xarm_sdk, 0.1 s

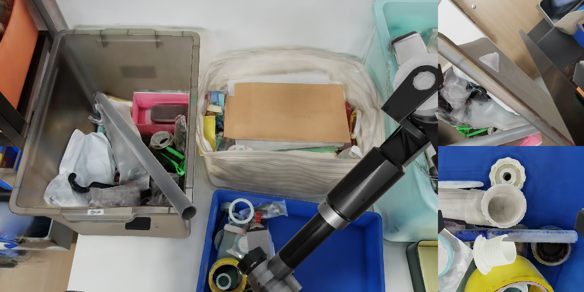R 244 -152 95, 11 -21 -97, -98 -16 -8, 82. L 357 436 380, -2 1 -100, 65 76 -1, 82. Camera 86 -47 998, 47 4 -88, 8 -100 0
right.set_servo_cartesian([244.2, -152.1, 94.6, -175.6, -13.0, -81.5])
right.set_gripper_position(848)
left.set_servo_cartesian([356.7, 436.0, 380.1, -179.5, -1.2, 139.4])
left.set_gripper_position(850)

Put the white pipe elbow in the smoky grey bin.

right.set_servo_cartesian([241.7, -150.2, 94.4, -175.6, -13.2, -81.4])
